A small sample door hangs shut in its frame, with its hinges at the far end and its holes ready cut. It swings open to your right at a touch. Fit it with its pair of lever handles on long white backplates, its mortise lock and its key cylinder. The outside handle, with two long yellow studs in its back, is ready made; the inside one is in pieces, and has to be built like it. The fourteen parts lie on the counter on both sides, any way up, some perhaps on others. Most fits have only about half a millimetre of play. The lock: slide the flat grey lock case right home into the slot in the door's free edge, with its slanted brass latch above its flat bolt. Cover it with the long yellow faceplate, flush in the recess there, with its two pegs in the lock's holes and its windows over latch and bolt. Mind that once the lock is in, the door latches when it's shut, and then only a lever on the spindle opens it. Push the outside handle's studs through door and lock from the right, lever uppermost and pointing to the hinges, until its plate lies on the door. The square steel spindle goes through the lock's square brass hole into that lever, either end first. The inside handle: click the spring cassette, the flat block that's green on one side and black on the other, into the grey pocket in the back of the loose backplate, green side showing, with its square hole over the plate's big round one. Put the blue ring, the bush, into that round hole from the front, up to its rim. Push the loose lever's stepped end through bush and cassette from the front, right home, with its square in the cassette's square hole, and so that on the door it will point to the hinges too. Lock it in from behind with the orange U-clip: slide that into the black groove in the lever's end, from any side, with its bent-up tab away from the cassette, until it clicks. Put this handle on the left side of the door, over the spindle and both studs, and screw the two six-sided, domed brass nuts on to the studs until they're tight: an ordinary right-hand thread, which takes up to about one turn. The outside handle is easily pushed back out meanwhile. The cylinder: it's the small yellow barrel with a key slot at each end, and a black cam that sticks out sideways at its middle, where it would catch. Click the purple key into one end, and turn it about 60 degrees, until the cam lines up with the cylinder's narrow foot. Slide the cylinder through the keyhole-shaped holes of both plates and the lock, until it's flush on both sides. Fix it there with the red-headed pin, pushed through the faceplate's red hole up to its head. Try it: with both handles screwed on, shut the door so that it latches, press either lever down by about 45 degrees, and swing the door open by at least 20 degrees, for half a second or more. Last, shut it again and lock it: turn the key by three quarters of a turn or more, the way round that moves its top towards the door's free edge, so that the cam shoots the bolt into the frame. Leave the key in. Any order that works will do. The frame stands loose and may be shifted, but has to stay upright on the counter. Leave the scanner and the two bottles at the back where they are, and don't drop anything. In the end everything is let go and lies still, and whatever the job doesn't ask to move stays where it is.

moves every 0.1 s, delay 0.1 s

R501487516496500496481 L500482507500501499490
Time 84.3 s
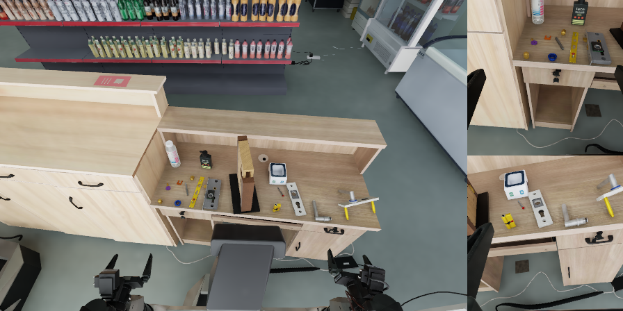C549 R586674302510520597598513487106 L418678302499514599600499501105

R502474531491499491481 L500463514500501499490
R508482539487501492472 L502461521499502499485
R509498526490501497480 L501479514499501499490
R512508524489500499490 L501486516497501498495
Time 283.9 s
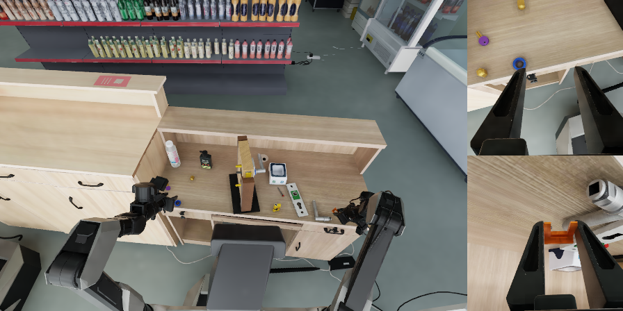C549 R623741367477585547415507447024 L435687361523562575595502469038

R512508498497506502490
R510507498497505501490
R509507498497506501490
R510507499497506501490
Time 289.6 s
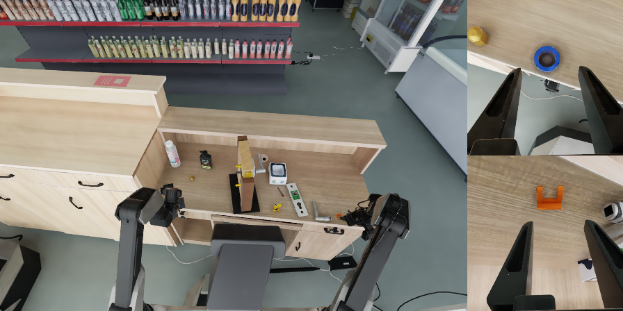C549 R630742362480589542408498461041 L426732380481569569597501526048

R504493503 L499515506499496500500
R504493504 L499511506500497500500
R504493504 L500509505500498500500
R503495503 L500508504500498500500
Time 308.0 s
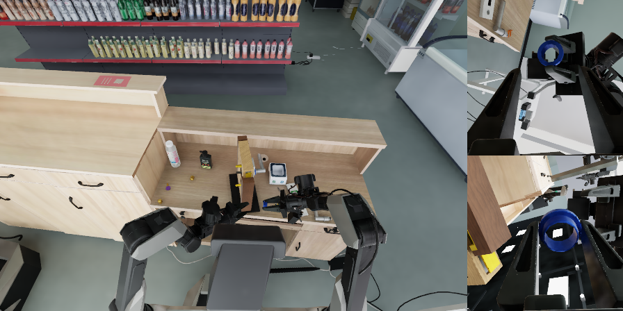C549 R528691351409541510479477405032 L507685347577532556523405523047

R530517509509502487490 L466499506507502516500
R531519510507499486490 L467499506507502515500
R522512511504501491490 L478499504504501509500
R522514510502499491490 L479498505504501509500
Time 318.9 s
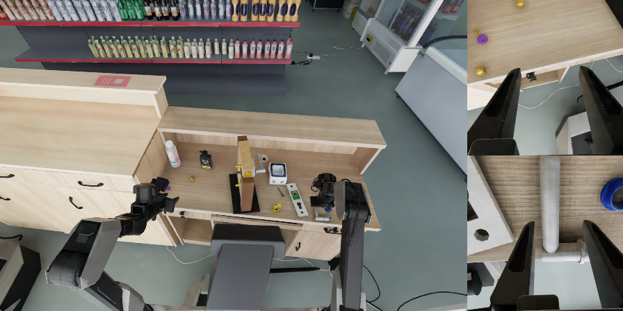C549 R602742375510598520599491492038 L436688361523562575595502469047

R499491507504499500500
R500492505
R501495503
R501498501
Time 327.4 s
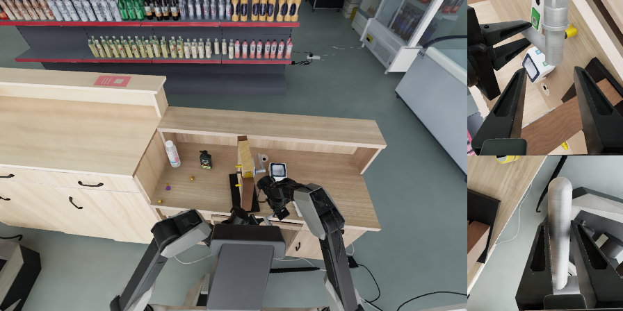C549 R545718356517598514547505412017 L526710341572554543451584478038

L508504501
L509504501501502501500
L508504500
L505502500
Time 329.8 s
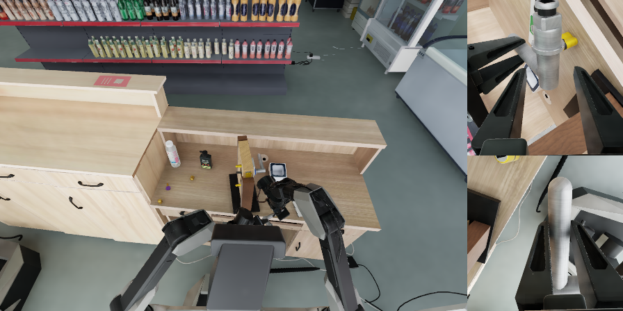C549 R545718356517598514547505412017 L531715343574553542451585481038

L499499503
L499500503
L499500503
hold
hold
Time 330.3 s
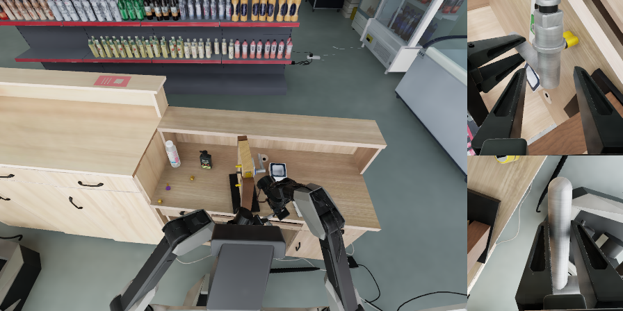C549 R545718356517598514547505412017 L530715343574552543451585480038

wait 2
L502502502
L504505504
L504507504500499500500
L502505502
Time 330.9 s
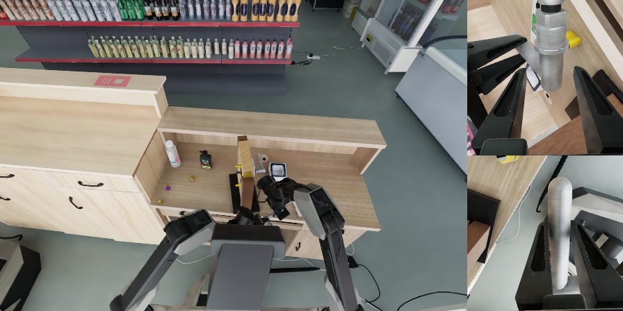C549 R545718356517598514547505412017 L532717344574552543451585480038

L503503502
L505502504
L505504504
L503505503
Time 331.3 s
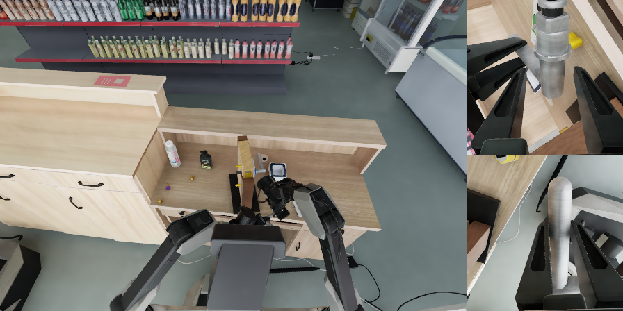C549 R545718356517598514547505412017 L534717346574551543452586481038

L501504501
hold
L500501500500499500479
L500501500500499500479
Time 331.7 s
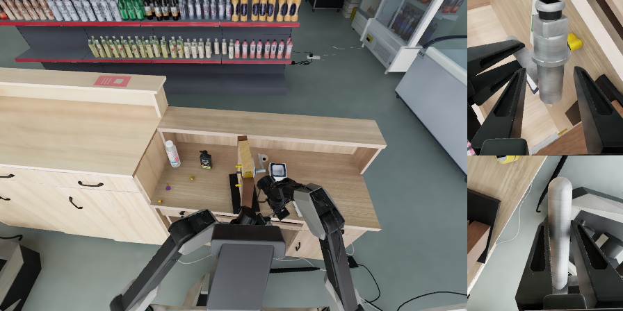C549 R545718356517598514547505412017 L534718346574551544452586481024

L500501499500499501489
hold
hold
hold
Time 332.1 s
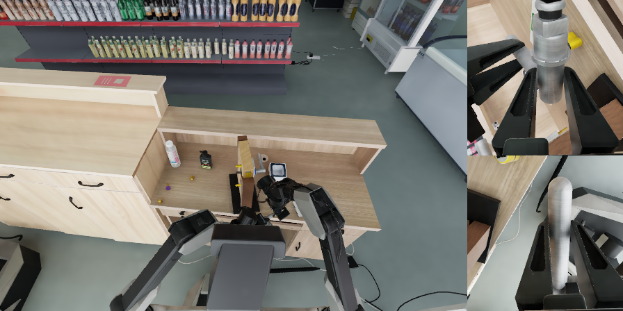C549 R545718356517598514547505412017 L534718346573551544452585481020

L499500500499500500480
hold
hold
hold
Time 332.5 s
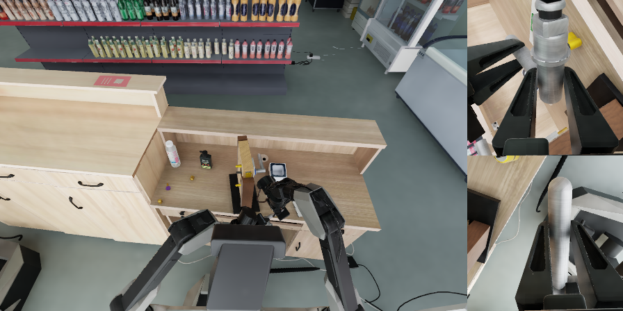C549 R545718356517598514547504412017 L534718346574552544452585480020

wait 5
R500500500500500500514
hold
R500500500500500500512
L502497502
L502496501
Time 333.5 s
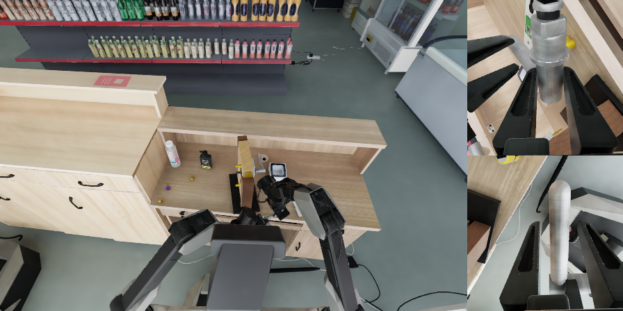C549 R545718356517598514547505412031 L533719346573554543450584479020

L502497501
L501498501
R498490498 L501498500
R497480498
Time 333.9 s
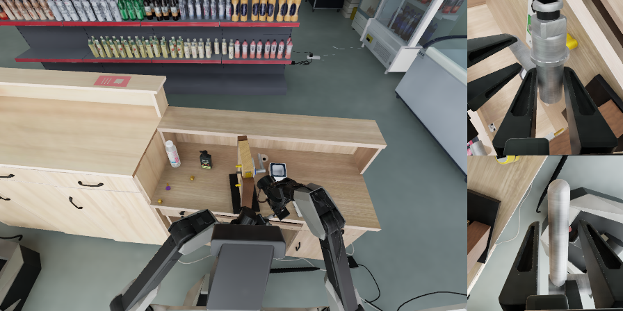C549 R545716355517598513547504412031 L533719346573553543451585479020

R506475503502500500500
R515475508504499498500
R527488512505500496500
R533500516506501496500
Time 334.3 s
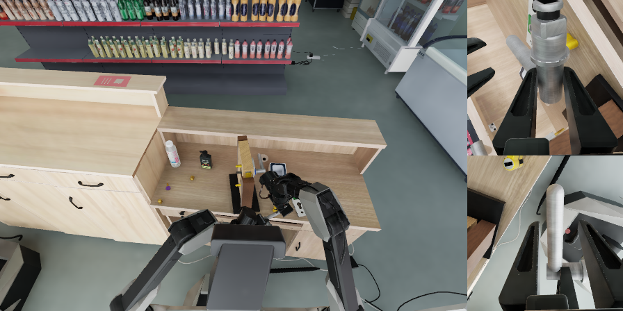C549 R551709359520596519549507413031 L534719346573553543451585479020

R535507514505502495500
R536510512504502494507 L499495500496500497490
R536511511504502494507 L498491499491500494490
R536512509503502494500 L497489500490500494490
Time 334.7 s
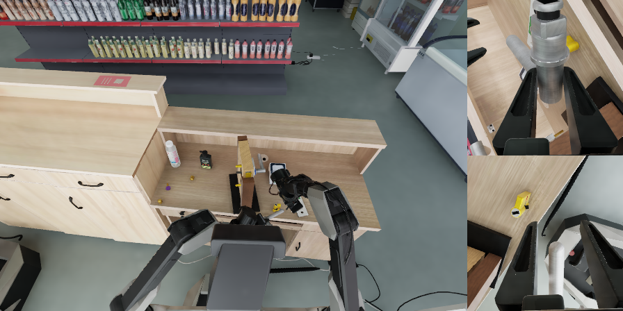C549 R563712364527593525548509413037 L534717345576552540455585475020

R536514508502502493500 L496491501490500494490
R536516507502503492500 L496493501489500494490
R536519505502502493500 L495493501489500495490
R535521504501502493505 L495493501489500495490
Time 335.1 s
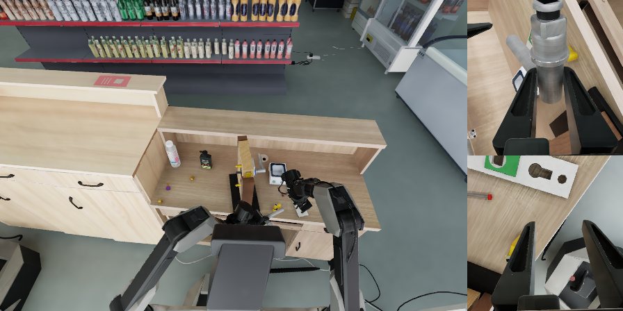C549 R578718368537588529547509412038 L533713345580551531462583460020

R537520504501503492505 L496492500489500494490
R535520505502502493500 L496493500490500494490
R534522504501503493500 L495493500490500494490
R534523503500503492500 L495493500489500494490
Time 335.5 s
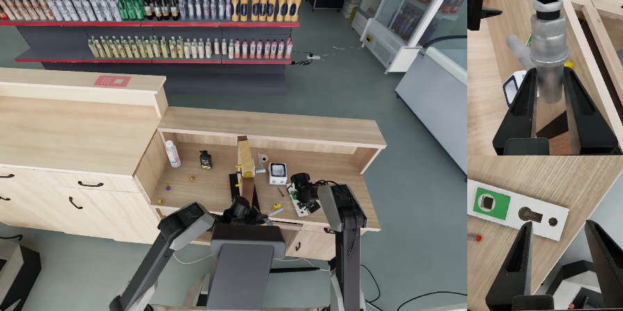C549 R591724371547582532546508412042 L532709345585547523470580447020

R533524503499503492500 L495494500489500495490
R533525503499503493505 L495495500489500495490
R533526504499503493505 L496493500489500494490
R532526503499504493500 L495493501489500495490
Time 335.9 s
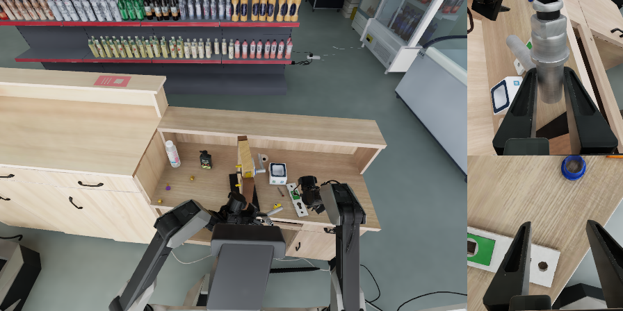C549 R603731374556576532543505410046 L530706345589544516476572435020

R531527503499504493500 L495493500489501495490
R531528504499503492500 L496492500489500494490
R531527504499503492500 L496493501490500494490
R519520500498502496500 L495492500488500493490
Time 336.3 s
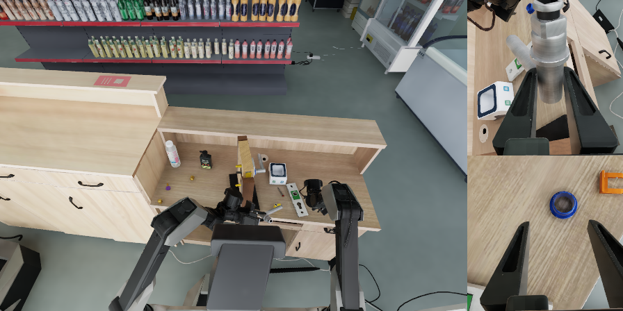C549 R614738376564570530541502409046 L529702345592539510481564426020

R507511497 L494491499484500492490
R501504499 L493491499484501491490
L493492499484500492490
L493493500484500492490
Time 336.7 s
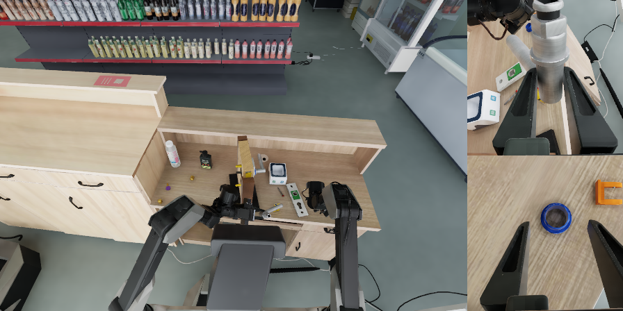C549 R615741376565570528540500408046 L528697345596528502488547413020

L494493499484501492490
L493493499484500492490
L493493499484500492490
L494494498485501492490
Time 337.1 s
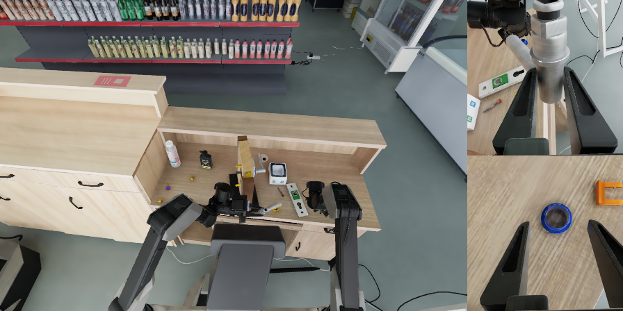C549 R615741376565570528540500408046 L526692345599516496492527404020

L495496499487501494490
L496498499489500495490
L496497499490500496490
L496498498491501496490
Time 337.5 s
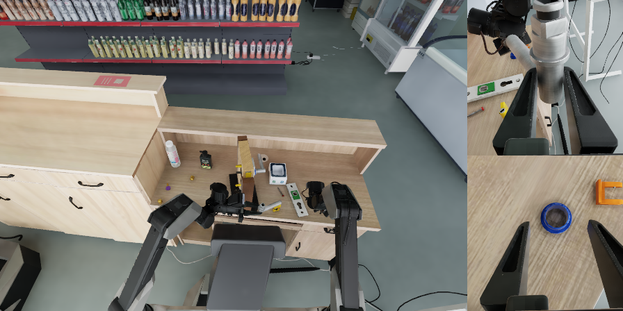C549 R615741376565570528540500408046 L524688345600506494493509401020

L496497499491501495490
L496500499492500496490
L497503499496500499490
L499505499
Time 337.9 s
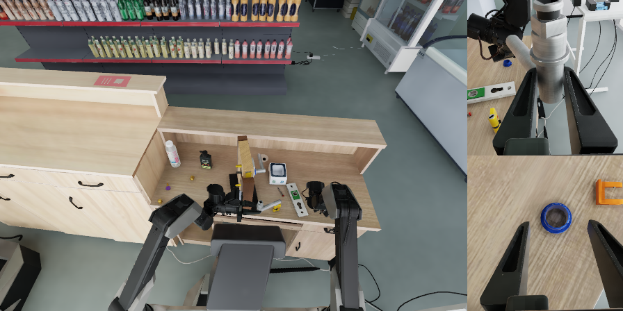C549 R615741376565570528540500408046 L523687344600501494494502400020

L499504499
L499504499
L499504499
L499503500
L500502500
hold
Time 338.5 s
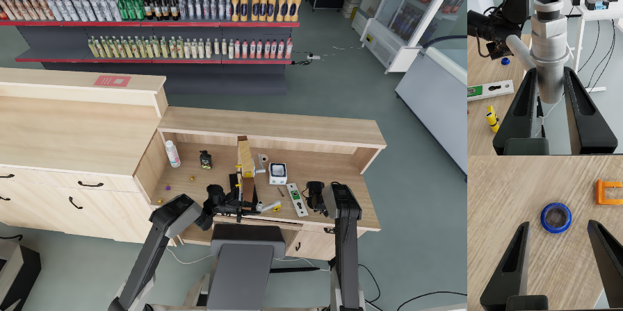C549 R615741376565570528540500408046 L523687344600501493493501400020

hold
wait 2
R503508501
R506515502500499501500
R506514501
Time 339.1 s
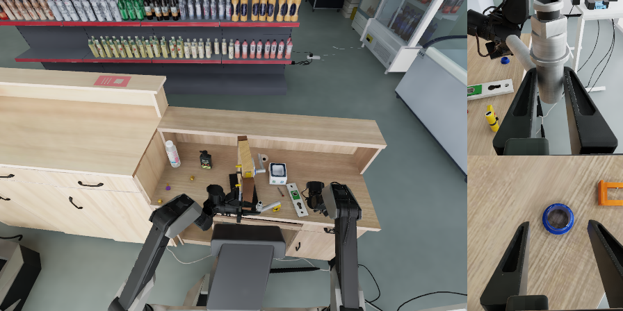C549 R616744376565571529541500409046 L523687344600501493493501400020

R506513499
R504511502500499501500
R504512501
R504509500
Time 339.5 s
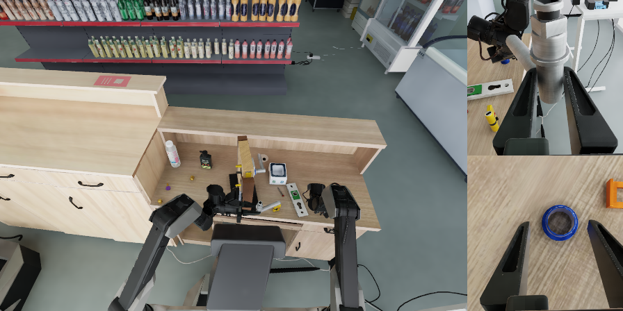C549 R618748377564571529542500409046 L523687344600501493493501400020

R503508500
R502508501
R503509500
R503509500
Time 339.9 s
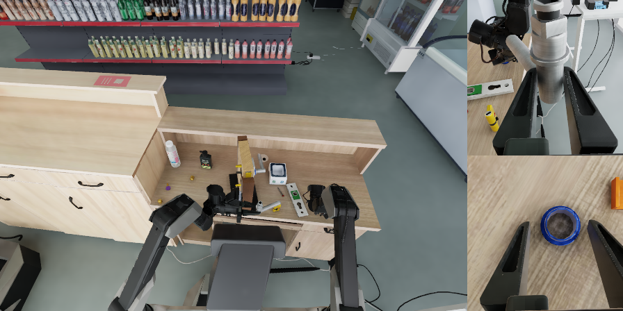C549 R618750377564571530542500409046 L523688344600501493493501400020

R502506500
R501505499
R500505498
R500505497499500501483
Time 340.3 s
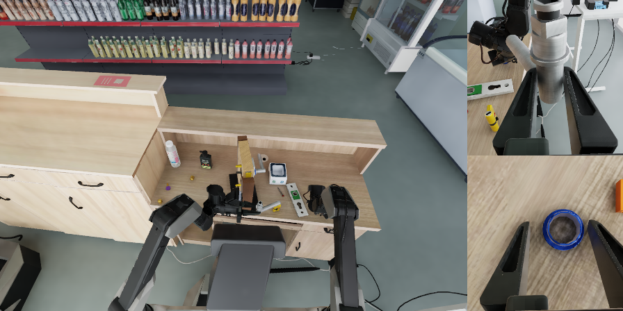C549 R619750378564571530542501409046 L523688344600501493493501400020

R500505497499500501483
R500505497499500501491
R499504498
R499504498
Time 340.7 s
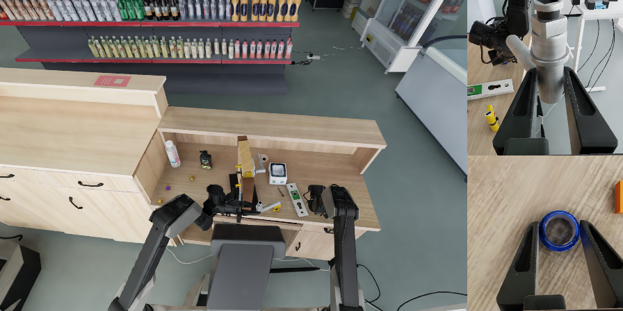C549 R619750378564570530542501409033 L523688344600501493493501400020

R499504498
R499504498499500501468
R499504498499500501468
R499504498499500501469
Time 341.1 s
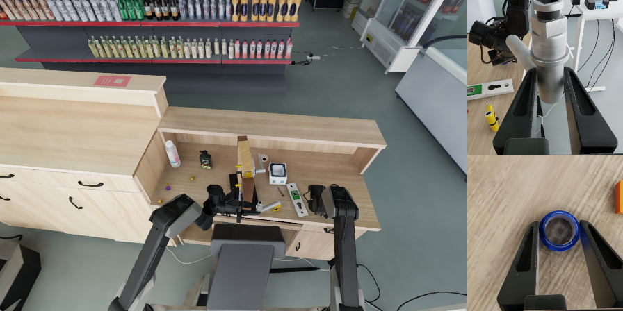C549 R619750378564570530541501409032 L523688344600501493493501400020

R499504498499500501470
R499504498499500501470
R499504498
R499504498
R499504498
R499504498
R499504498
R499504498
R499504498
R499504498
R499489498
R499475497
R487458501499494500490
R477445510502489500490
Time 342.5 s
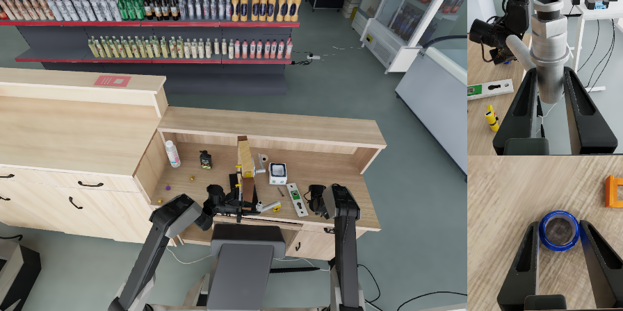C549 R616744376561574529546497411032 L523688344600501493493501400020

R466441514503486500490
R461443513503484500490
R459447507503482500490
R459448500503482500490
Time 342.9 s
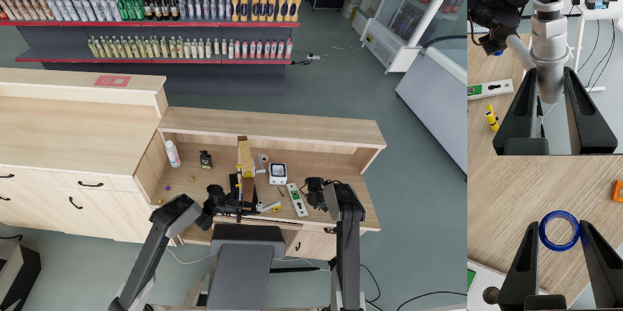C549 R604730379553575540563497422032 L523688344600501493493501400020

R459450493504482500490
R459450489505482500490
R460452485505482500490
R460452484504482500490
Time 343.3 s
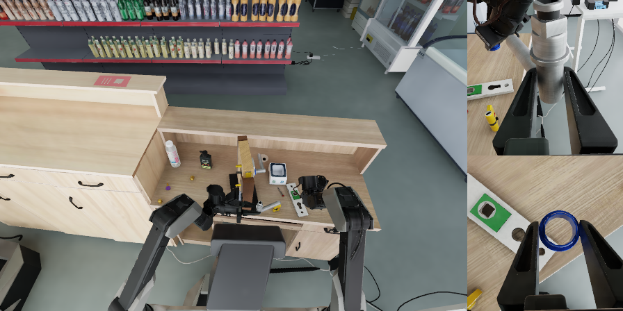C549 R588716374541575552581497441032 L523688344600501493493501400020

R460452483504482500490
R460452483504481501490
R459453484505481501490
R460452484505482501490
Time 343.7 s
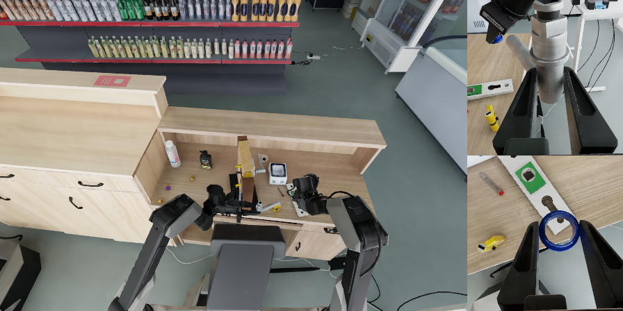C549 R573703368525575561593498464032 L523688344600501493493501400020

R459453483504482501490
R460453483505482501490
R459452483505482501490
R459454482504482501490
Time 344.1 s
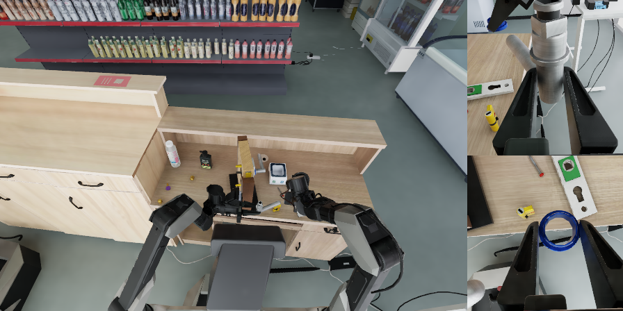C549 R555688360507575566600498492032 L523688344600501493493501400020

R459453483505481502490
R459454482505481502490
R460455481504482502490
R459457481504482502490
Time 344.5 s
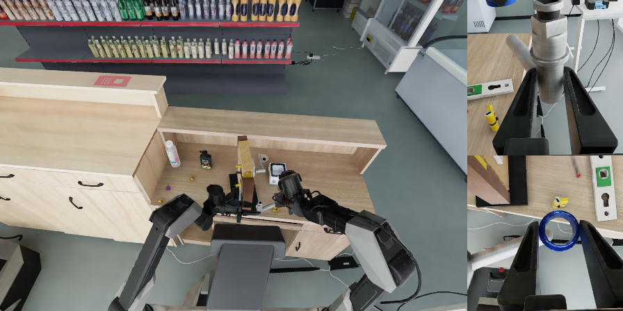C549 R539674354489574566598498518032 L523688344600501493493501400020

R463468483504484502490
R469479485503487502490
R477487487502490501490
R482489491503492501490
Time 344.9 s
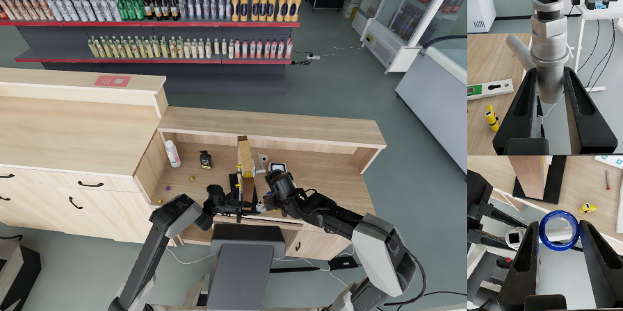C549 R528668350477573565594500534032 L523688344600501493493501400020

R486494493502494500490
R488496494502496500490
R490497495502497501490
R492497496502497501490
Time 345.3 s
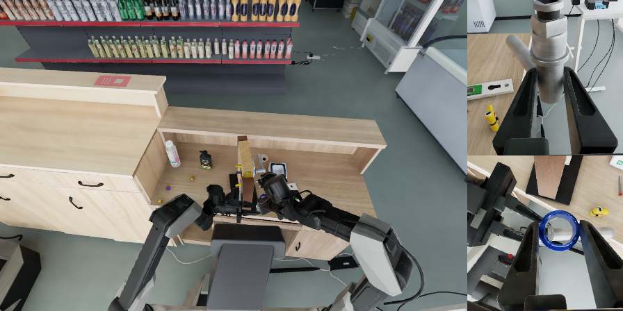C549 R523668347473572563592499540032 L523688344600501493493501400020

R494498496502497500490
R496498497
R498500498
R499502499
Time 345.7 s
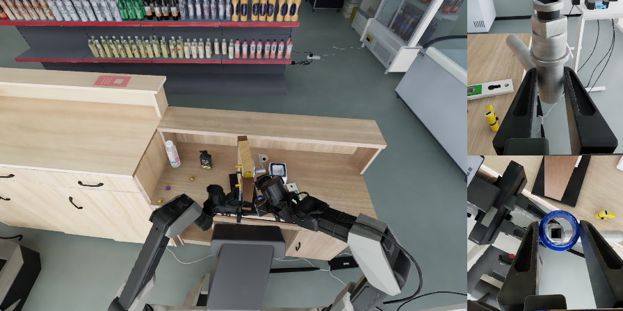C549 R521669346471572563590499543032 L523688344600501493493501400020

hold
R501498499
R501495500
R501495500
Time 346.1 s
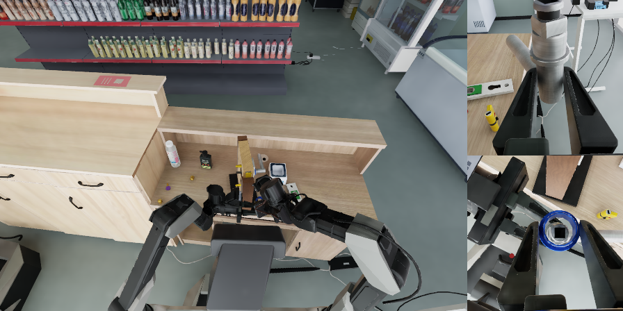C549 R520671346471572563590499543032 L523688344600501493493501400020

R501495500
R501495500
R501495500
R501496500
R501497500
hold
